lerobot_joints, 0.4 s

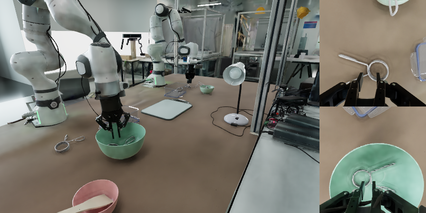R joints 10 14 -10 -132 8 149 -147, 545 -525 91, 6 3 -100, 63 78 6, 21. L joints -13 -12 31 -170 -3 157 27, 303 597 58, -1 -14 -99, -11 -98 14, 33. Camera 1078 -961 465, -55 76 -36, 81 58 -1
{"right_j1.pos": 10.1, "right_j2.pos": 14.2, "right_j3.pos": -10.1, "right_j4.pos": -132.1, "right_j5.pos": 7.9, "right_j6.pos": 149.2, "right_j7.pos": -146.6, "right_grip.pos": 23, "left_j1.pos": -12.7, "left_j2.pos": -11.7, "left_j3.pos": 31.5, "left_j4.pos": -170.0, "left_j5.pos": -2.5, "left_j6.pos": 157.3, "left_j7.pos": 27.3, "left_grip.pos": 37}

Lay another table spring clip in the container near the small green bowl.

{"right_j1.pos": 8.2, "right_j2.pos": 20.3, "right_j3.pos": -8.1, "right_j4.pos": -130.4, "right_j5.pos": 12.1, "right_j6.pos": 153.3, "right_j7.pos": -150.2, "right_grip.pos": 23, "left_j1.pos": -19.5, "left_j2.pos": -3.7, "left_j3.pos": 34.0, "left_j4.pos": -168.8, "left_j5.pos": -14.0, "left_j6.pos": 162.5, "left_j7.pos": 35.1, "left_grip.pos": 38}
